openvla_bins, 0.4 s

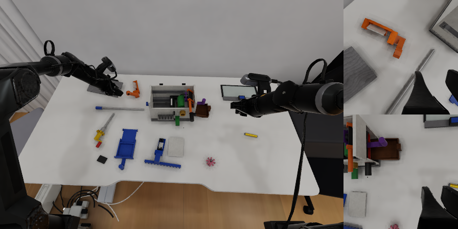R 248 -15 598, -13 11 98, 99 9 12, 19. L -233 -104 733, 49 29 82, 59 58 -56, 36. Camera 684, 0 -54 -84

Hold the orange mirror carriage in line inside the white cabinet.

144 127 122 119 113 136 47 128 118 150 143 142 158 91
